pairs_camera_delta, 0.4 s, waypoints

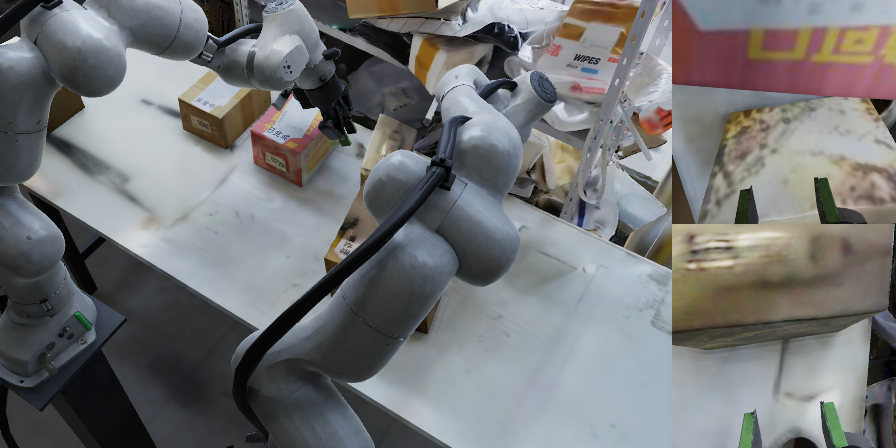R 229 -142 1536, -41 30 86, 31 -84 44, 40. L 27 -198 1563, 40 65 65, 28 -76 58, 39. Camera 1260, 0 -61 -79

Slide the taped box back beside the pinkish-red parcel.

R: position x=-3 y=-5 z=+13 rotation rx=+0.7 ry=-0.7 rz=-0.9 grip=-1 | L: position x=-4 y=+0 z=+10 rotation rx=+0.0 ry=-1.4 rz=-0.4 grip=+1
